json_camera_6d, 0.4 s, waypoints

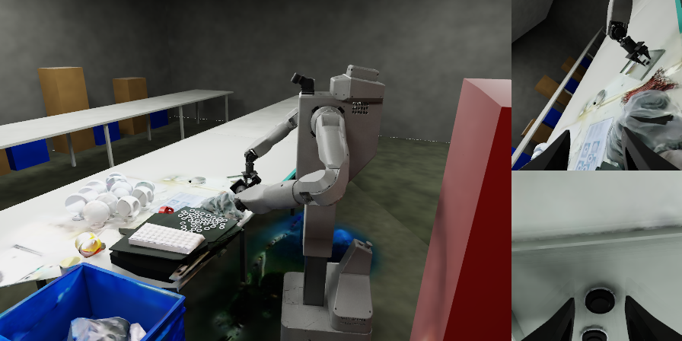R -42 98 2328, 0 94 35, -96 10 -27, 40. L -73 67 1651, -9 -34 94, 64 70 31, 41. Base. Head -8 60. Camera 911, 0 -94 -34
{"right": {"position": [-0.042, 0.098, 2.328], "rotation": [0.285, 0.332, -0.899, -0.959, 0.103, -0.265], "gripper": 0.040}, "left": {"position": [-0.073, 0.067, 1.651], "rotation": [0.763, -0.627, -0.154, 0.640, 0.702, 0.312], "gripper": 0.041}, "base": [0.000, 0.000, 0.000], "head": [-0.141, 1.042]}

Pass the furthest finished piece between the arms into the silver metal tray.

{"right": {"position": [-0.039, 0.096, 2.321], "rotation": [0.294, 0.326, -0.898, -0.956, 0.114, -0.272], "gripper": 0.043}, "left": {"position": [-0.073, 0.067, 1.651], "rotation": [0.763, -0.627, -0.154, 0.640, 0.702, 0.312], "gripper": 0.043}, "base": [0.000, 0.000, 0.000], "head": [-0.141, 1.042]}
